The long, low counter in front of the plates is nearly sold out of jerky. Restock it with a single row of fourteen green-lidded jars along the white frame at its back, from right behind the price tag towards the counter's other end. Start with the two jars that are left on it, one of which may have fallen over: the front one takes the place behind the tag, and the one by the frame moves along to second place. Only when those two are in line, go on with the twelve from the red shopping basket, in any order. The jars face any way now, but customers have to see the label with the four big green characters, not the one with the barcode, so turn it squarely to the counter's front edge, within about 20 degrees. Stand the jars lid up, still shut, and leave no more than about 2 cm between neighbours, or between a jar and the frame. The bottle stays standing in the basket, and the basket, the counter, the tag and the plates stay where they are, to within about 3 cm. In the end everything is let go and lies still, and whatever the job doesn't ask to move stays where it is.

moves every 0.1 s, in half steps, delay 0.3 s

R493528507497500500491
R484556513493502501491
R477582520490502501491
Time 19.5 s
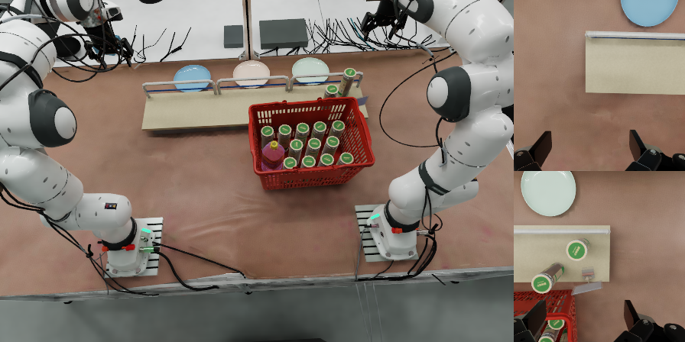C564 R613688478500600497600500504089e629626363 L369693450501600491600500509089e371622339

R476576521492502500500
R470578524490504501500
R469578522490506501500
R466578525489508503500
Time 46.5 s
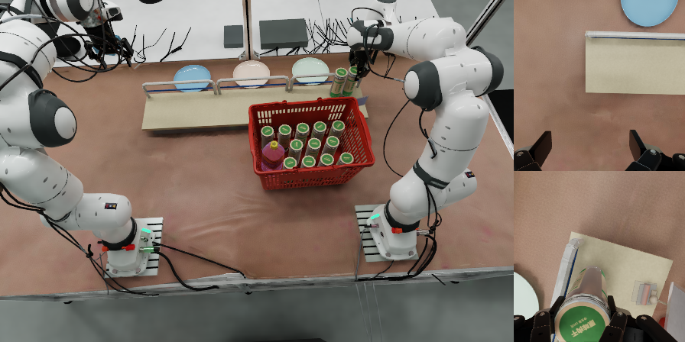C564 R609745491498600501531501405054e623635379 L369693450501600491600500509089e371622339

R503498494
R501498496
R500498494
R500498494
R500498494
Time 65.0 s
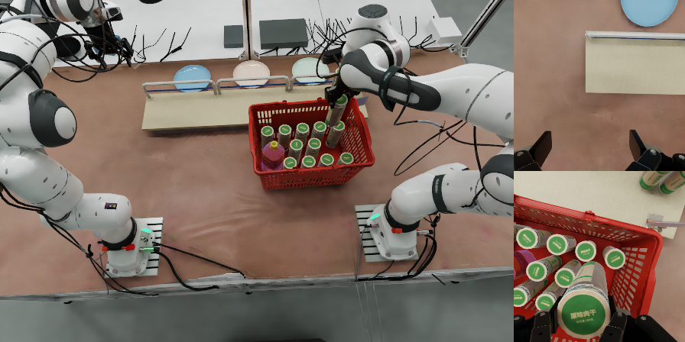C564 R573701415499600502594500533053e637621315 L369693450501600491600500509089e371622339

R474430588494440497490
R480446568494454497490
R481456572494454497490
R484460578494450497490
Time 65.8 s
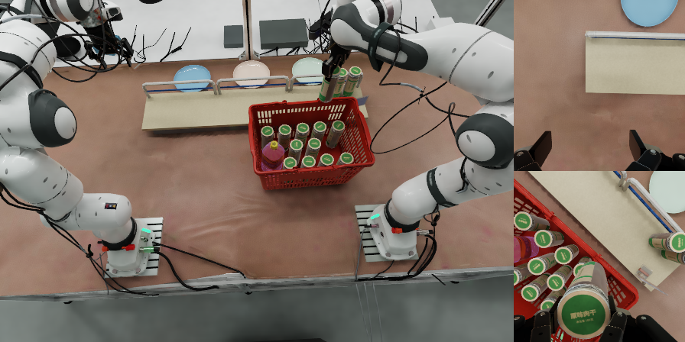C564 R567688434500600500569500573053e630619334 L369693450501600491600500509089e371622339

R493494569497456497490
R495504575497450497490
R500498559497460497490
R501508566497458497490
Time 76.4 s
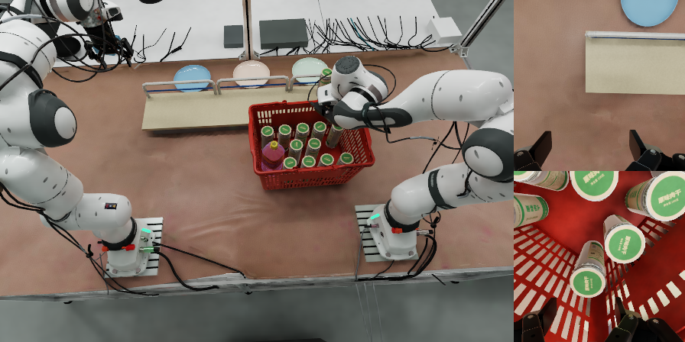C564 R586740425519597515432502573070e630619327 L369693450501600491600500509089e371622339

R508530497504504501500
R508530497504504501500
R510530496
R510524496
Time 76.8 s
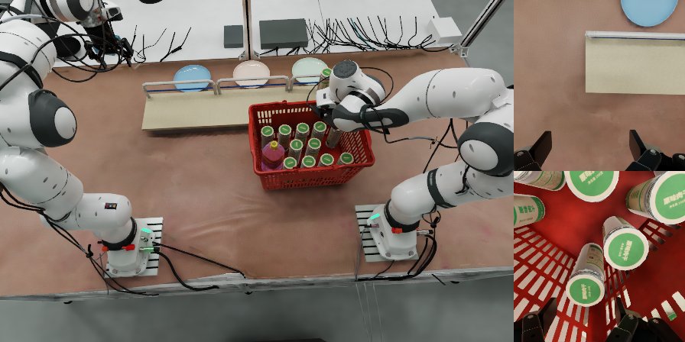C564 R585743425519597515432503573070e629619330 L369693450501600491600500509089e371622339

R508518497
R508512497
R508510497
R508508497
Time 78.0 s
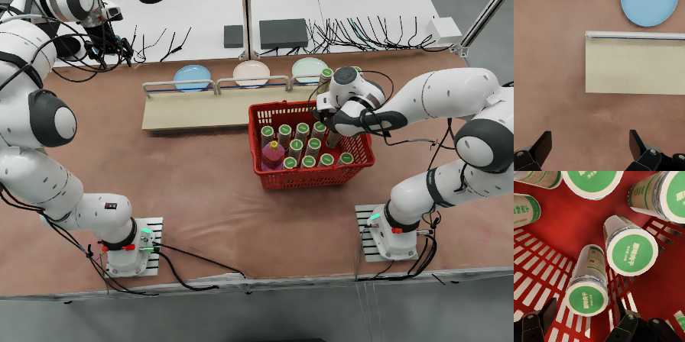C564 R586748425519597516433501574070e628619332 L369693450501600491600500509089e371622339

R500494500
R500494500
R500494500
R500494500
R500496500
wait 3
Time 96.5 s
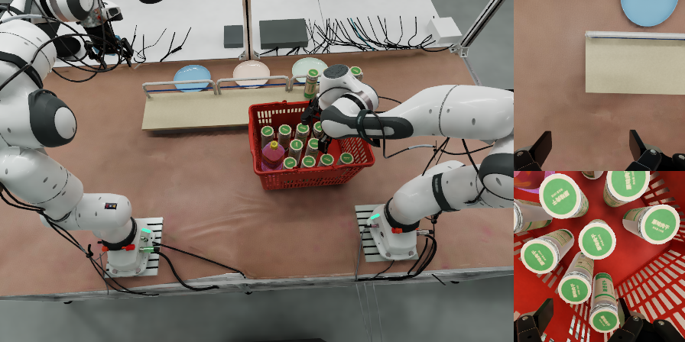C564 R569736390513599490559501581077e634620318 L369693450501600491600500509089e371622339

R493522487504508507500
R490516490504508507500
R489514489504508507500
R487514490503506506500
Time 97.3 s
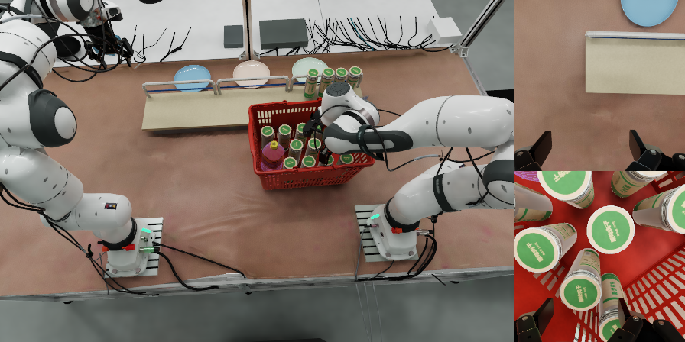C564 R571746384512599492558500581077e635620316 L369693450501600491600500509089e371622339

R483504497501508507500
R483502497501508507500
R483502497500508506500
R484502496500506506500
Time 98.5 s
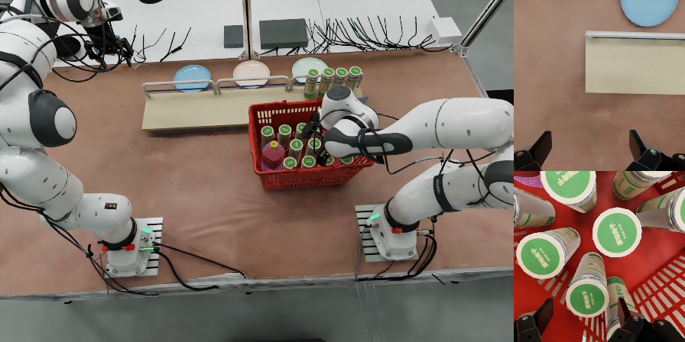C564 R569748383509599493561500579077e635620316 L369693450501600491600500509089e371622339

hold
R499510501
R499520501500502500500
R497530503
R497538500
R496538501
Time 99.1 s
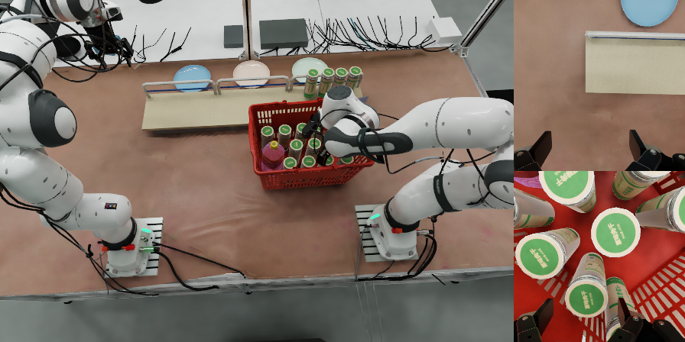C564 R569748383508599493562500579077e635620317 L369693450501600491600500509089e371622339

R496532501
R496528501
R496524501
R497524503
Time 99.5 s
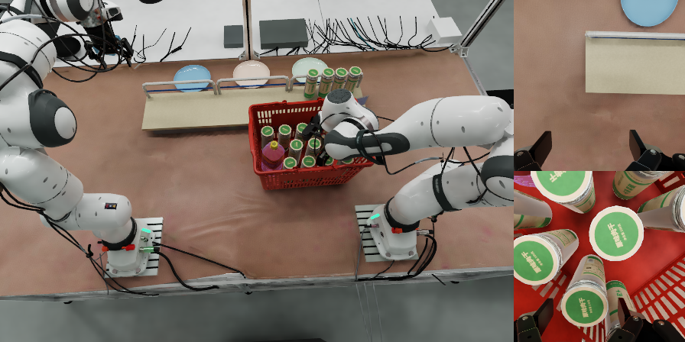C564 R569752383508599493562501579077e634620319 L369693450501600491600500509089e371622339

R499522501
R501520501
R501516501
R501510501500500497460
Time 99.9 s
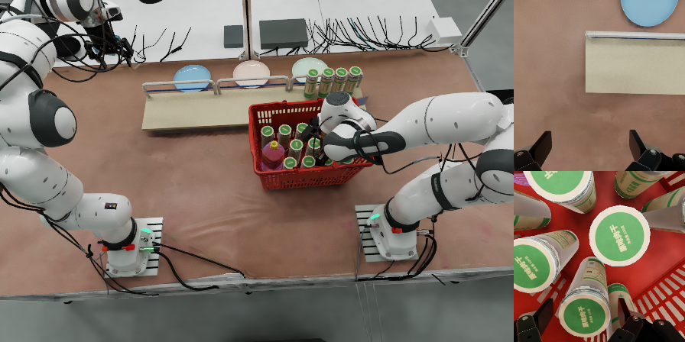C564 R569755383507599492562502578077e632619322 L369693450501600491600500509089e371622339

R501506501500500497460
R500504503501500496460
R500504503501500496460
R500504503501500496460
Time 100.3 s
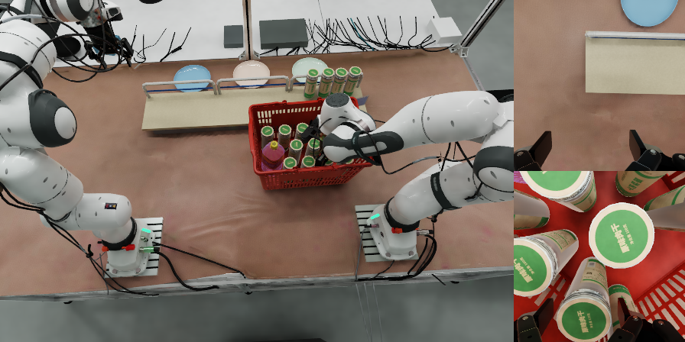C564 R569757383507599492562502578068e631619323 L369693450501600491600500509089e371622339

R500504503501500496460
R501504504500498497460
R501504504
R501504504
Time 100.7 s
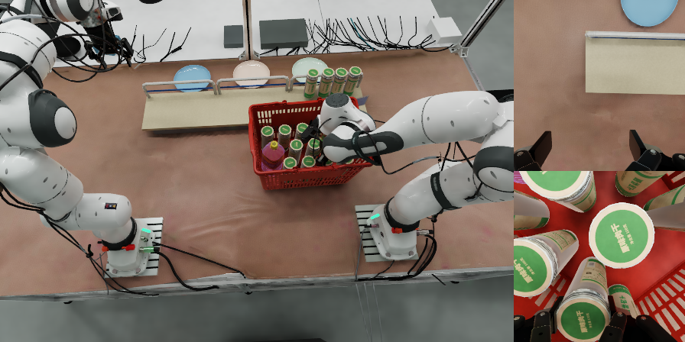C564 R569757383507599492563502578053e631619323 L369693450501600491600500509089e371622339

R503504503
R504504504
R504504504
R504504504
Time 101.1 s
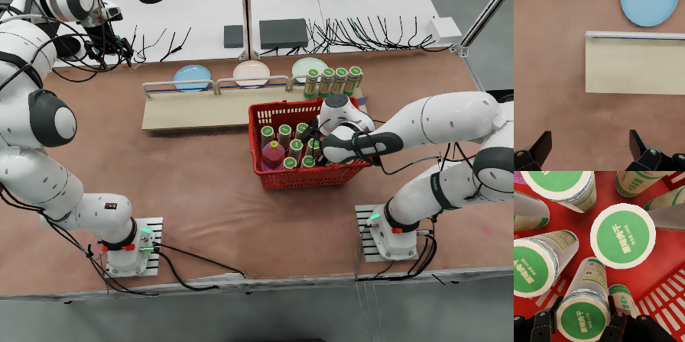C564 R569757383508599492563501578053e631619323 L369693450501600491600500509089e371622339

R504504504
R504504504
R504504504
R504504504
R504504504
R504504504
R504504504
R504504504
R504504504
R503504503
R503504503
R503488503
R504472504
R504438504
R504404504
R503362508503502500490
R506328509506502503490
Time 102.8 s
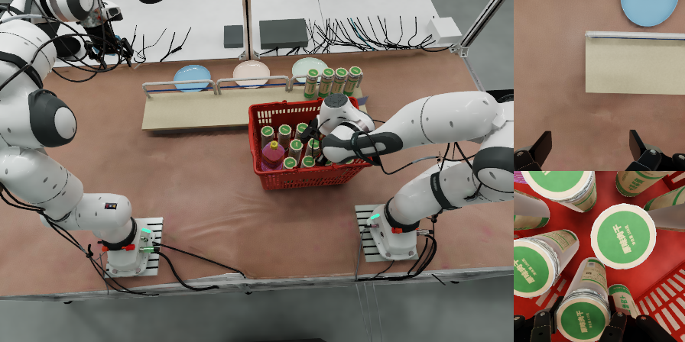C564 R569757383508599492562501578053e631619322 L369693450501600491600500509089e371622339

R510356507507502504490
R510350507506504506490
R508348506506504506490
R497340520503504506490
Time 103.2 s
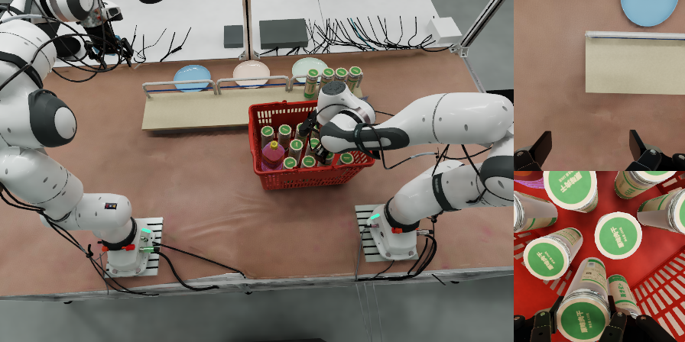C564 R568746383511599489563501578053e634620318 L369693450501600491600500509089e371622339

R486330537503504506490
R471334559501506504490
R463344576500506503490
R453362592499506501490
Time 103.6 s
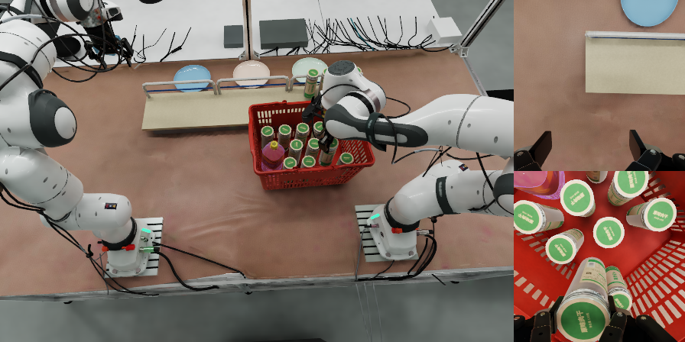C564 R567727384510599491564500577053e640622310 L369693450501600491600500509089e371622339

R443380604497506500490
R442406603494504500490
R444424597494504500490
R449434590494504500490
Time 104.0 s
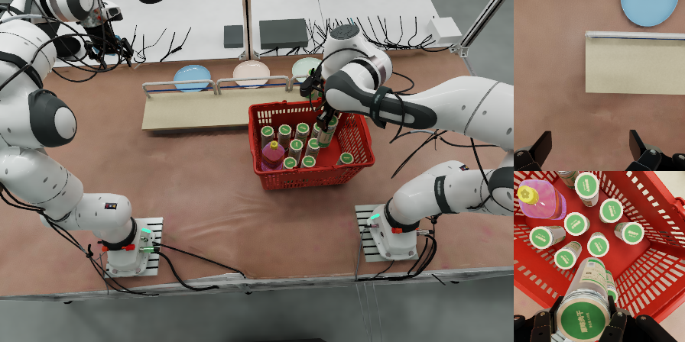C564 R563705393508600494566499575053e638621311 L369693450501600491600500509089e371622339

R464444566
R469446565
R469444568
R466442576500502500490
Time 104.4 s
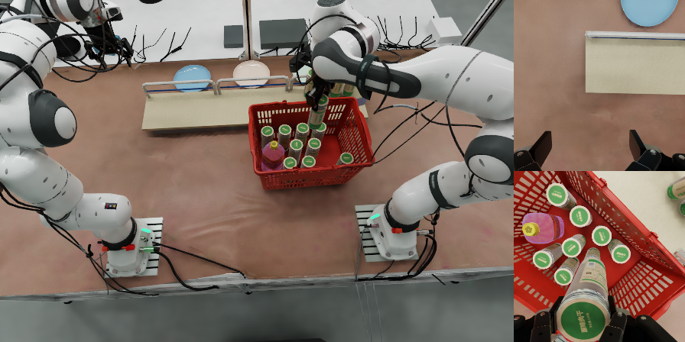C564 R554695407507599493568500573053e630619326 L369693450501600491600500509089e371622339

R473448561
R470456566
R467460572500502500490
R463460582
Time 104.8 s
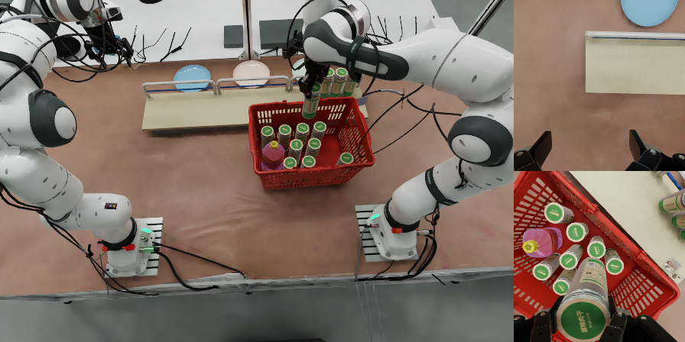C564 R548690419507599492569501572053e624620338 L369693450501600491600500509089e371622339

R471464565499502501490
R470470569
R471474576499502499490
R468476585500504500490
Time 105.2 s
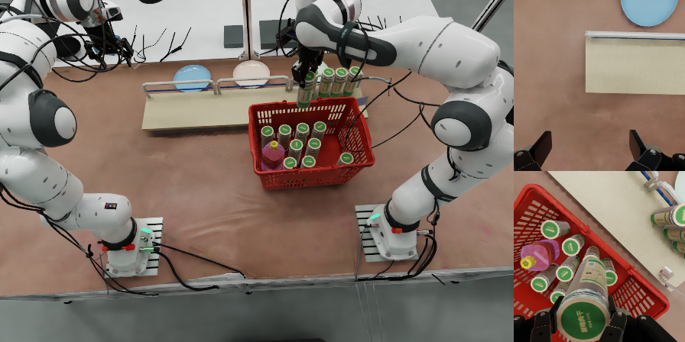C564 R543688429507599492570501571053e619622348 L369693450501600491600500509089e371622339

R474474565
R474484568
R477490571
R477494579501502499490
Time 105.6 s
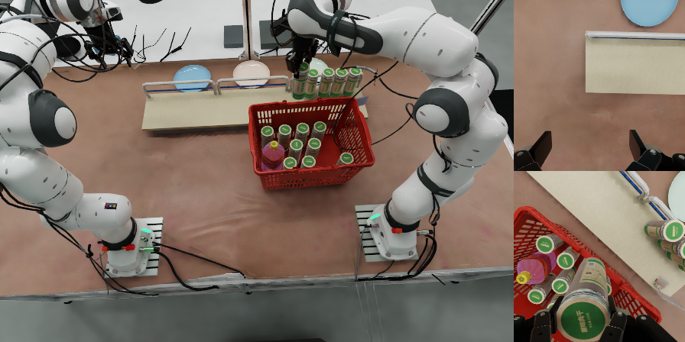C564 R539689440507599491571501570053e613627359 L369693450501600491600500509089e371622339

R480490562
R481502564
R481510564
R484518569503500500490
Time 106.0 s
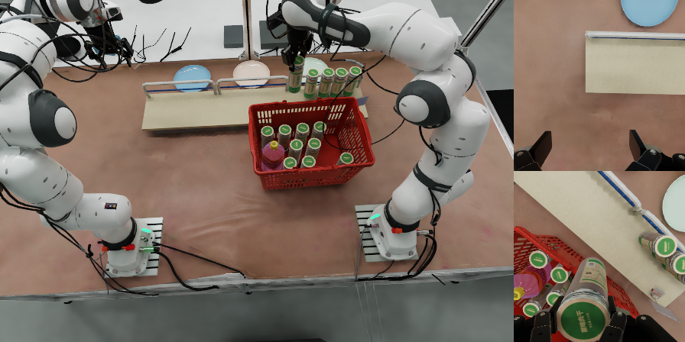C564 R536691450506599491572502569053e609632368 L369693450501600491600500509089e371622339

R486506554
R491514551
R494522548503498500490
R498530552
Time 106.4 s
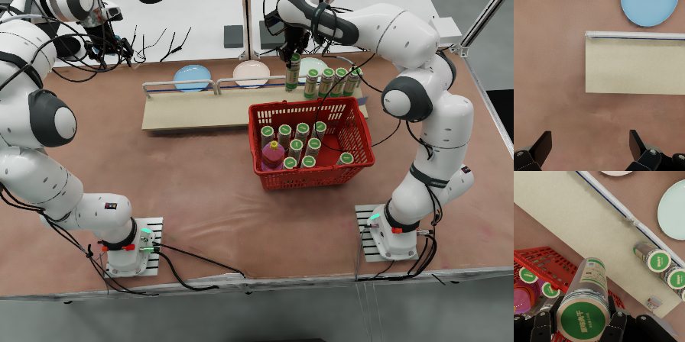C564 R534698461506599490574502567053e604640378 L369693450501600491600500509089e371622339

R497518542
R501526541506494500490
R505532540504494501490
R511542542504494501490
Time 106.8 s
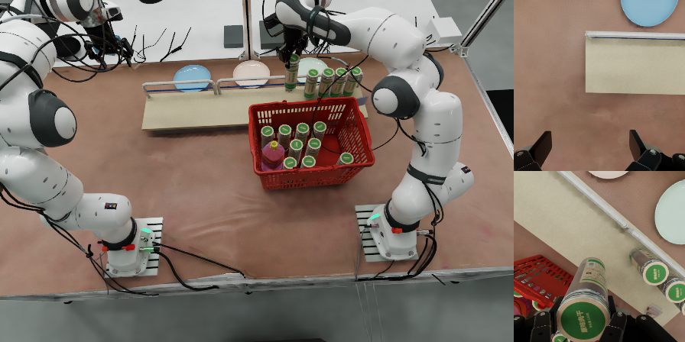C564 R535705468506599489576503565053e602646383 L369693450501600491600500509089e371622339

R513530535504494501490
R518536533504492501490
R521540530504492501490
R525548528506492500490
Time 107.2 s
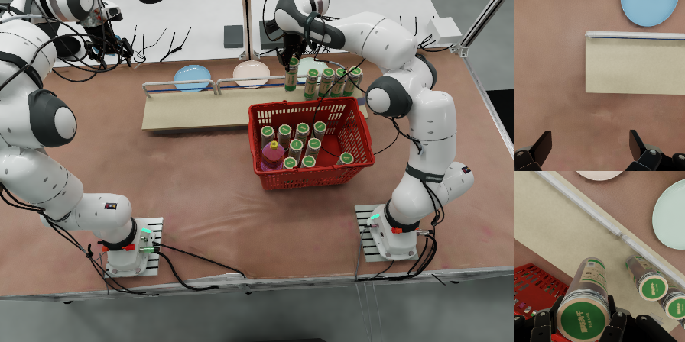C564 R536716475506599488578503563053e601651387 L369693450501600491600500509089e371622339

R523536520506492500490
R524538518504492499490
R523534517503492500490
R523530517504490501490
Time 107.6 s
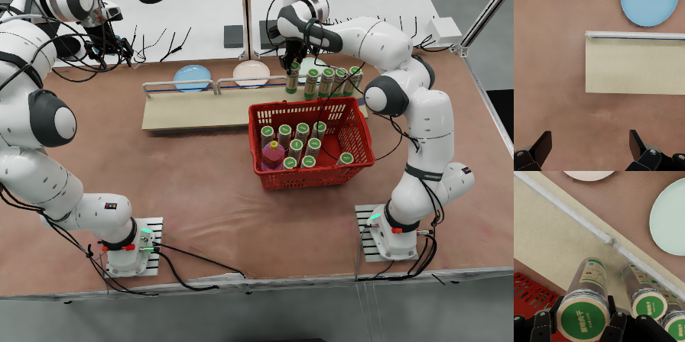C564 R538726479505599489578503562053e601654390 L369693450501600491600500509089e371622339

R521524518504490501490
R518516516504490501490
R514506511504490499490
R510498510504490499490
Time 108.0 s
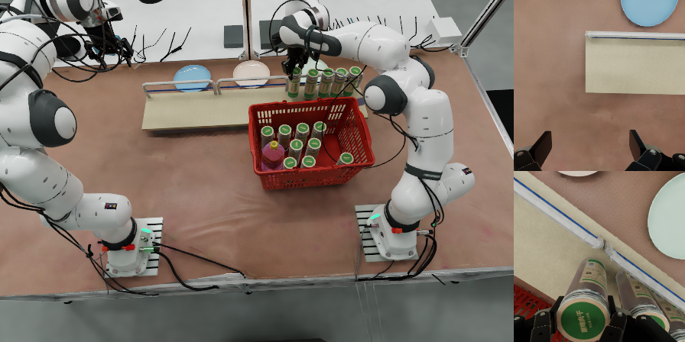C564 R541737483505599489579503561053e603656392 L369693450501600491600500509089e371622339

R508492509504490499490
R508490509506490500490
R507484507506490500490
R508488509506490500490
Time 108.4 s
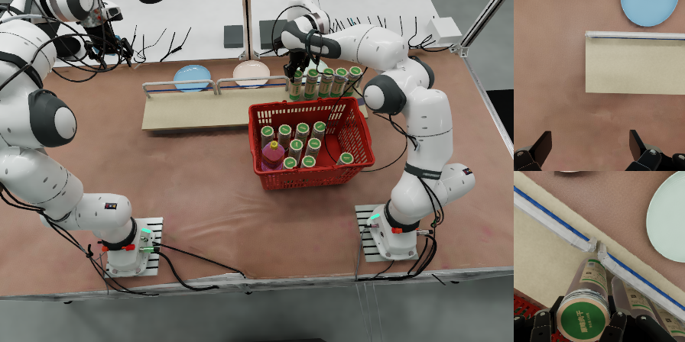C564 R544743484505599488579503561053e603657393 L369693450501600491600500509089e371622339

R510492510506490500490
R510496510506490500490
R511498511504490499490
R511498509504490499490
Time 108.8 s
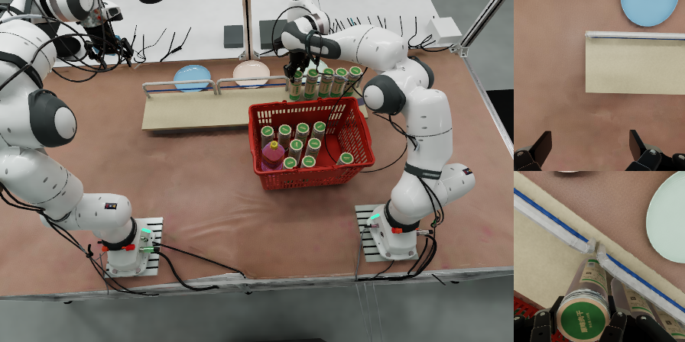C564 R544744485505599489579503561053e603658394 L369693450501600491600500509089e371622339

R511498509504490499490
R511498509504490499490
R511498509504490499490
R511498509504492499490
R511498509504492499490
R510498507504494499490
R510498507504494499490
R510498507504494499490
R510498507504494499490
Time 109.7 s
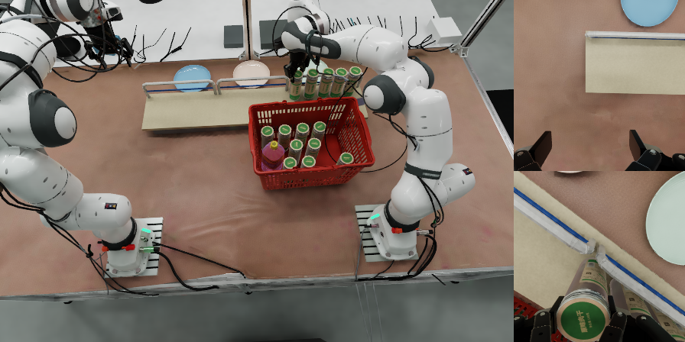C564 R544744485505599489578503562053e603658394 L369693450501600491600500509089e371622339

R510498507504494499490
R510498507503494500490
R508498503
R507498499
R506498494
R504498493
R504498493
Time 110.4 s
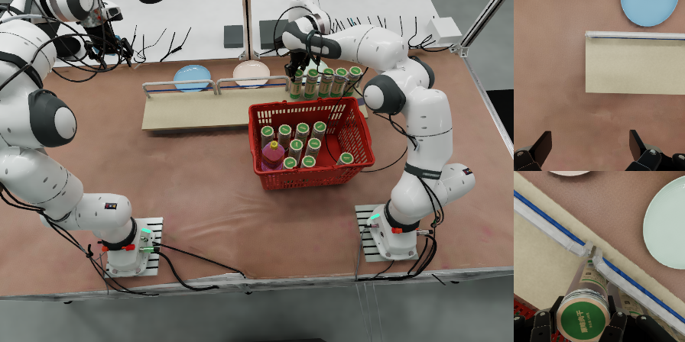C564 R544744487504599490577503564053e603658394 L369693450501600491600500509089e371622339

R504498493
R503498494
R503498494
R503498494
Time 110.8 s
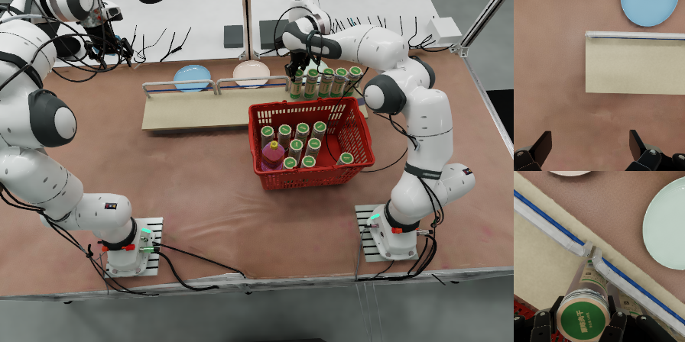C564 R545744487504599491576503565053e603657393 L369693450501600491600500509089e371622339

R503498494
R503498494
R503498494500500497514
R503498494500500497510
R503498494500500497510
R503496494499500499507
R496488493
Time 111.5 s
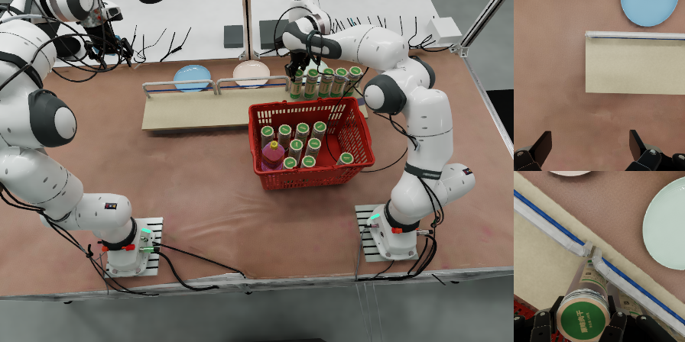C564 R545744487505599491576502565054e604657393 L369693450501600491600500509089e371622339

R489480494
R490480496
R492482497
R496486499
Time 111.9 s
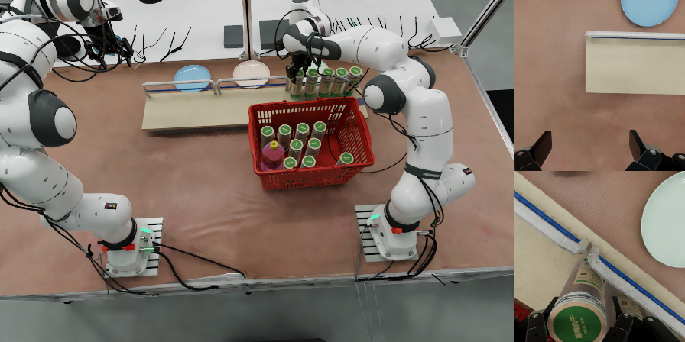C564 R546746486506599491576502565063e604657393 L369693450501600491600500509089e371622339

R500494497
R499500499
R499502499
R497478500499502501500
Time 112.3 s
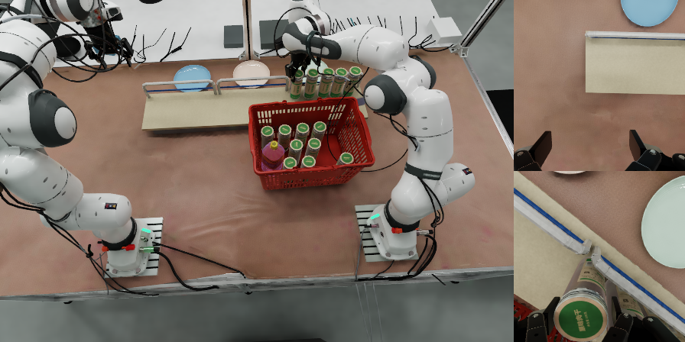C564 R545743486506599491576501565063e603656393 L369693450501600491600500509089e371622339

R497454500499504501500
R496428490501510501500
R494414477501516501500
R495410443504528501510
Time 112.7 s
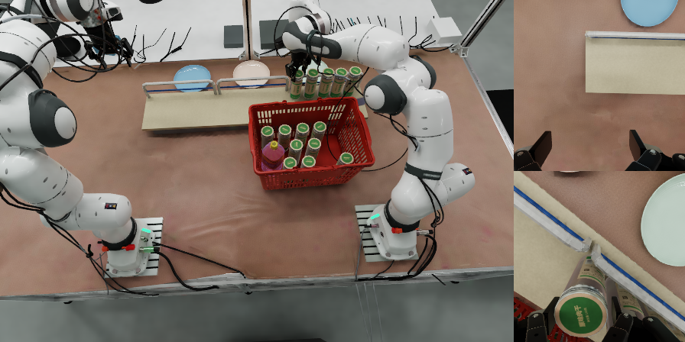C564 R546742486506599491576501565063e603656392 L369693450501600491600500509089e371622339

R495410412504538501510
R499432388503540500509
R506452376503540500500
R509470376503538500500
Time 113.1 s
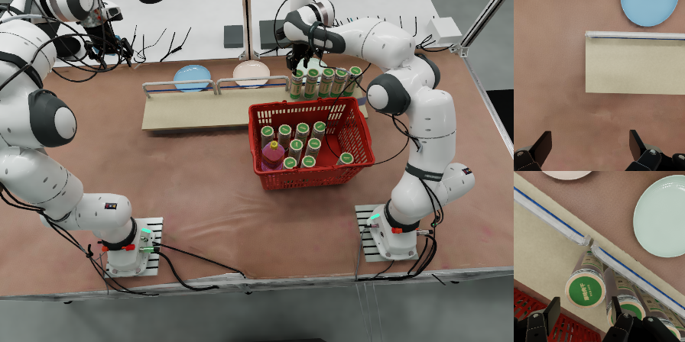C564 R546730484506600492580500560067e604652389 L369693450501600491600500509089e371622339

R510486400504532501500
R512496401503532503500
R510500400504534504500
R509500393504536504500
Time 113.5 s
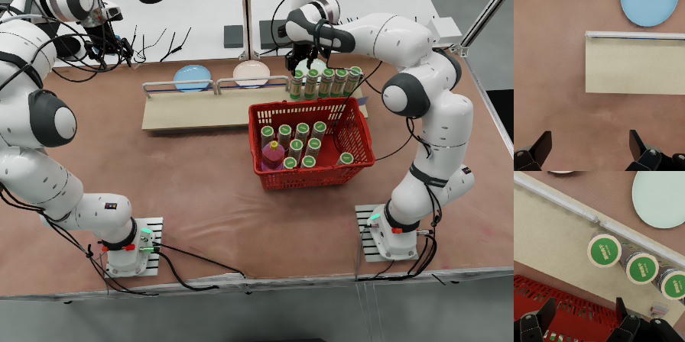C564 R545720470506600493589498546073e608639378 L369693450501600491600500509089e371622339

R507500411504530504500
R508500405506530503500
R506502401506534503500
R506506393506536503500
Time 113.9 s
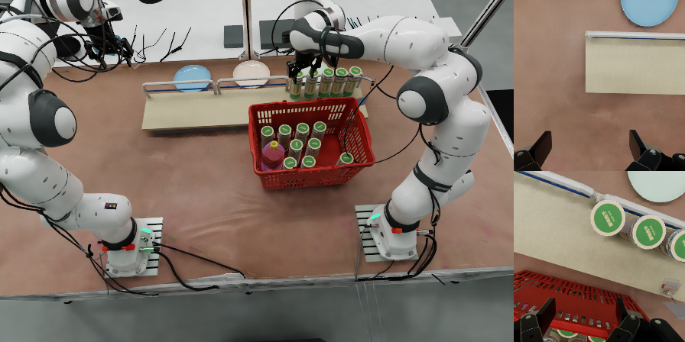C564 R546719458505600493594497534073e612631368 L369693450501600491600500509089e371622339

R503506410504530504500
R506508407504530504500
R506508404506534506500
R508512397506536506500
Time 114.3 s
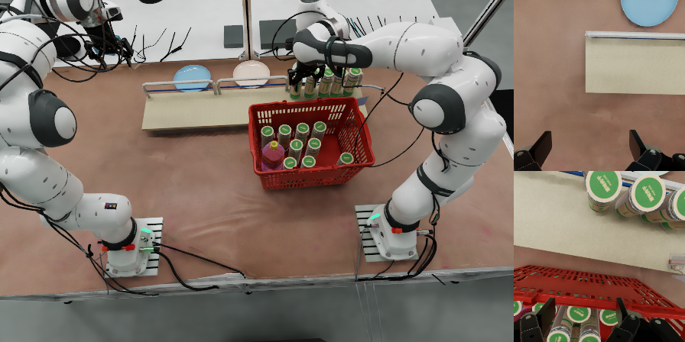C564 R547719448505600494597496522073e615626360 L369693450501600491600500509089e371622339

R506510415506530506500
R507512411507530504500
R507514408507534504500
R506520398506536506500
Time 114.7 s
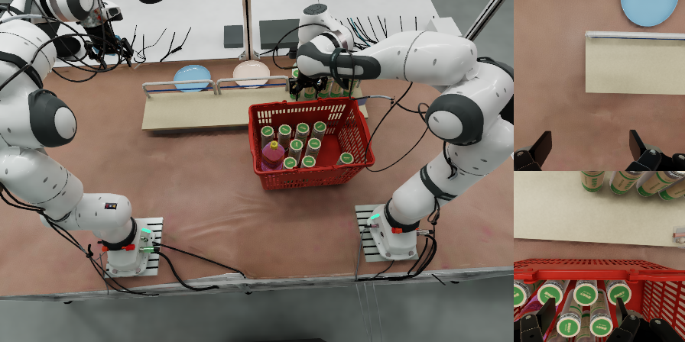C564 R547719434505600495600496508073e619622350 L369693450501600491600500509089e371622339

R506516415506530506500
R507520414506530506500
R509522412506534506500
R508526402506538506500
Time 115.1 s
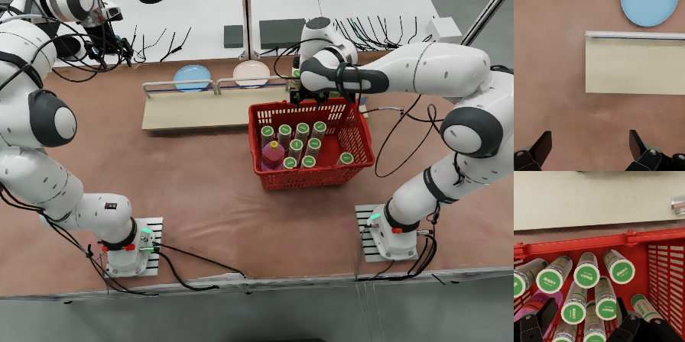C564 R548721422504600496600496495073e623620341 L369693450501600491600500509089e371622339

R506522421507530504500
R507526419507530504500
R509530418506532506500
R509538410507536507500
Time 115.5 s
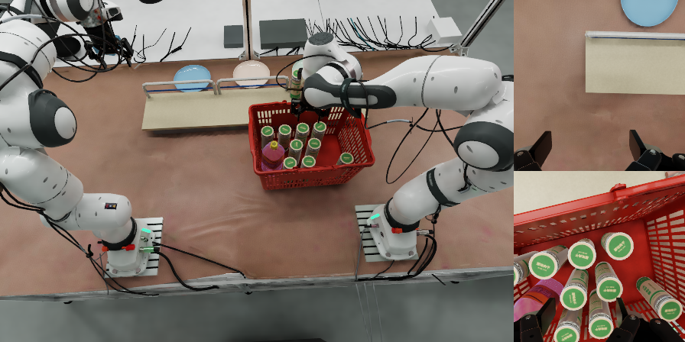C564 R548724410504600496598496482073e626619333 L369693450501600491600500509089e371622339

R509532427506530506500
R510540428508532506500
R512546429508534506500
R510552428507534507500
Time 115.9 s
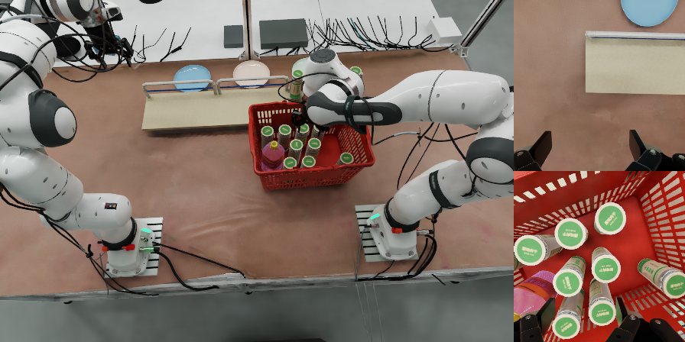C564 R548729399503600497595496470073e629619326 L369693450501600491600500509089e371622339

R510548436506530506500
R510546451506524506500
R509542466506520506500
R506538477506516506500
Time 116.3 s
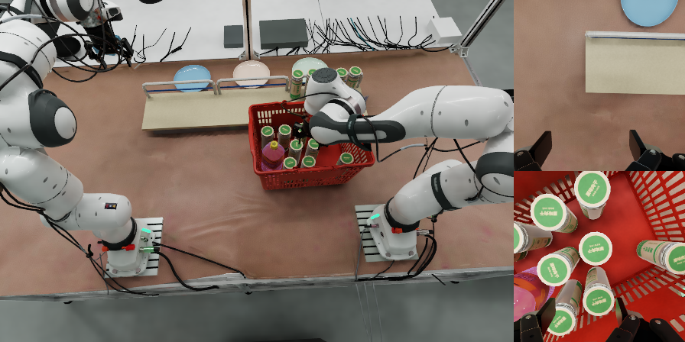C564 R549735389502600498591497459073e632619321 L369693450501600491600500509089e371622339

R504534482504514504500
R503528483504514504500
R500524486503512506500
R497524486503512506500
